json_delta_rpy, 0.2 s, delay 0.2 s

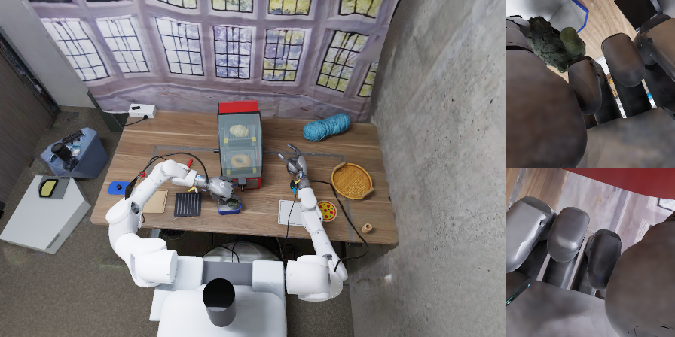R 655 -188 156, 51 86 7, -80 44 40, 95, tips -58 -112 235, -58 -227 235, -15 -137 142, 7 -135 145, 23 -142 130. L 424 50 72, 4 -30 -95, 16 -94 30, 55, tips -41 133 233, -42 202 234, -12 139 145, 10 140 147, 28 145 133. Camera -161 -49 1350, 52 0 -86, 4 -100 2

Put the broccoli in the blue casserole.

{"left": {"position": {"x": 0.2, "y": -0.1, "z": -5.6}, "grip": 0.12}}
